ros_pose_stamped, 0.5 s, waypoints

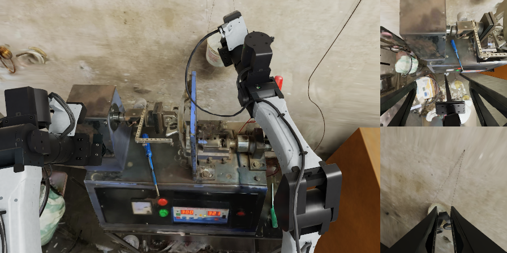R 615 -78 377, 97 26 -2, 25 -90 36, 26. L 272 275 309, 45 -1 -89, -1 -100 1, 98. Camera -5 -10 861, 53 5 -85, 5 -100 -3
right_pose: {position: {x: 0.6149, y: -0.0775, z: 0.3766}, orientation: {x: 0.679, y: 0.222, z: 0.699, w: 0.038}}
right_gripper: {position: 0.0262}
left_pose: {position: {x: 0.2715, y: 0.2751, z: 0.3093}, orientation: {x: 0.973, y: -0.004, z: 0.231, w: 0.004}}
left_gripper: {position: 0.0982}

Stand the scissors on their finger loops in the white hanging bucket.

right_pose: {position: {x: 0.6918, y: -0.0573, z: 0.3794}, orientation: {x: 0.658, y: 0.186, z: 0.729, w: 0.021}}
right_gripper: {position: 0.0000}
